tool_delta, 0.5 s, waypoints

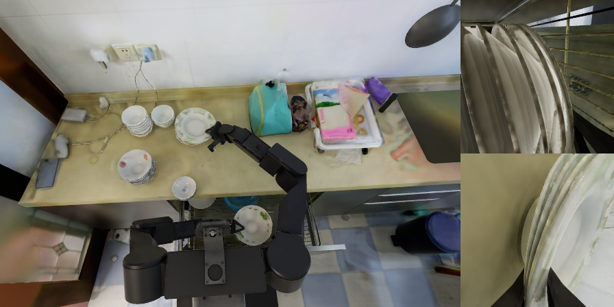R -124 978 623, -75 52 39, -46 -85 25, 17. L 26 1268 205, 87 50 -1, -50 87 1, 71. Camera 1021, -1 89 46, 100 1 0

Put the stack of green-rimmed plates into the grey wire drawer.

R505506499501502500483 L499502499499499499499
